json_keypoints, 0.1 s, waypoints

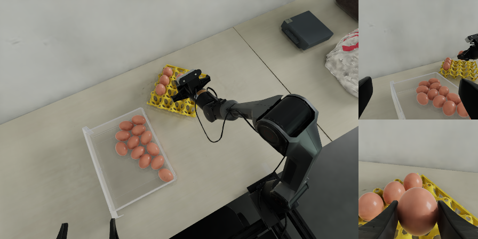R 503 -217 110, 91 6 -40, 8 -100 4, 42. L 167 205 247, 92 -39 -1, -39 -91 -11, 99. Camera 117 -13 755, 35 -17 -92, -46 -89 -1
{"right": {"points": [393.8, -224.0, 158.5, 500.8, -185.8, 108.8, 506.1, -248.0, 111.6]}, "left": {"points": [56.1, 251.7, 248.8, 143.6, 150.7, 240.2, 189.7, 259.3, 253.8]}}

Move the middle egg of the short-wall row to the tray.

{"right": {"points": [412.2, -236.6, 159.1, 524.7, -207.3, 118.4, 525.3, -263.2, 118.1]}, "left": {"points": [56.1, 251.7, 248.9, 143.6, 150.7, 240.5, 189.7, 259.4, 254.0]}}
